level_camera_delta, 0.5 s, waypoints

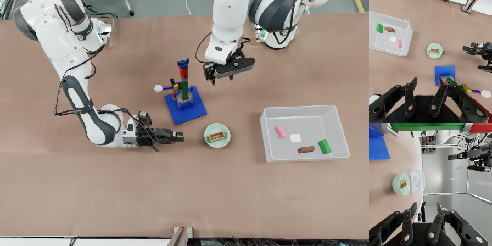R -43 842 252, 100 -2 -3, -2 -100 0, 58. L 112 717 437, 4 99 -11, -95 0 -30, 62. Camera 1022, -3 94 35, 100 4 0

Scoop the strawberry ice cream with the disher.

R500500500500500500501 L470430553487497496492
